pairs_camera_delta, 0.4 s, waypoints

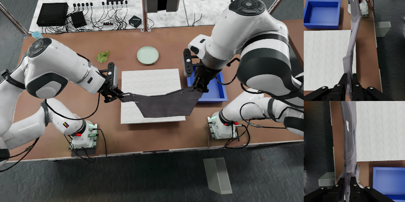R 183 -60 655, -8 40 91, -4 -92 39, 12. L -143 -29 701, 44 33 84, 3 93 -38, 13. Camera 1193, 0 -38 -93

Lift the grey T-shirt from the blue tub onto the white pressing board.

R: position x=-21 y=+57 z=+15 rotation rx=+0.2 ry=-7.1 rz=+2.1 grip=-12 | L: position x=-37 y=+53 z=-11 rotation rx=+0.1 ry=-6.9 rz=+1.8 grip=-12
